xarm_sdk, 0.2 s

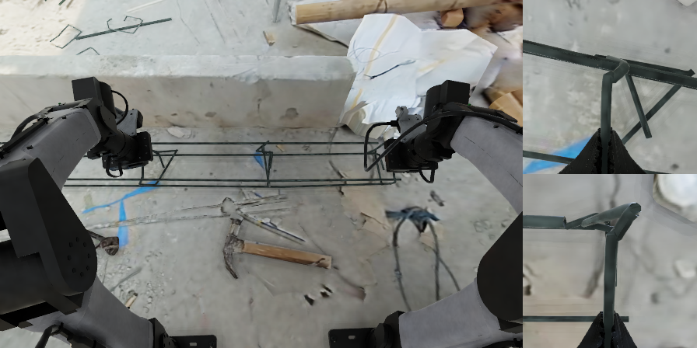R 374 -300 86, 27 -2 -96, -4 -100 1, 5. L 410 295 69, 29 -5 -96, 15 -98 9, 5. Camera 68 35 641, 46 -4 -89, -4 -100 2
right.set_servo_cartesian([373.8, -300.3, 86.3, 179.5, -15.9, -2.1])
right.set_gripper_position(45)
left.set_servo_cartesian([410.0, 295.4, 69.1, 174.5, -16.0, 10.0])
left.set_gripper_position(41)

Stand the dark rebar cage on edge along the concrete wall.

right.set_servo_cartesian([372.5, -286.2, 128.4, 180.0, -22.3, -1.8])
right.set_gripper_position(0)
left.set_servo_cartesian([411.8, 311.6, 122.9, 173.5, -24.3, 10.6])
left.set_gripper_position(0)
